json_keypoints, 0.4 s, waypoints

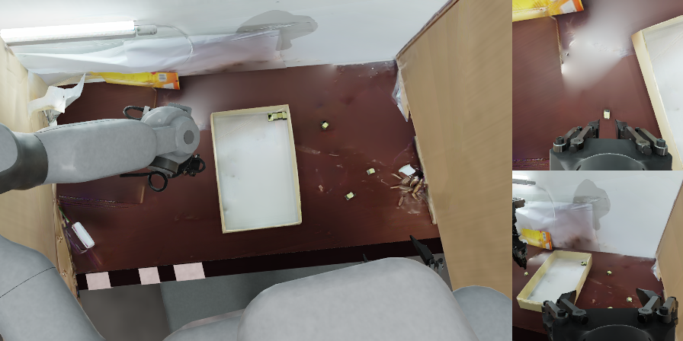R 125 -219 222, 85 13 -51, 14 -99 -2, 89. L 378 118 49, 3 6 -100, -42 -90 -7, 24. Camera 123 16 1340, 16 -4 -99, -23 -97 0
{"right": {"points": [22.7, -234.2, 283.0, 117.6, -164.6, 223.5, 132.4, -273.0, 220.9]}, "left": {"points": [374.0, 111.1, 168.4, 368.7, 98.5, 47.2, 387.4, 138.3, 50.2]}}

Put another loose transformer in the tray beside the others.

{"right": {"points": [22.8, -234.2, 283.1, 117.8, -164.7, 223.5, 132.5, -273.0, 221.0]}, "left": {"points": [377.5, 111.8, 132.5, 372.3, 99.0, 11.3, 390.9, 138.9, 14.3]}}
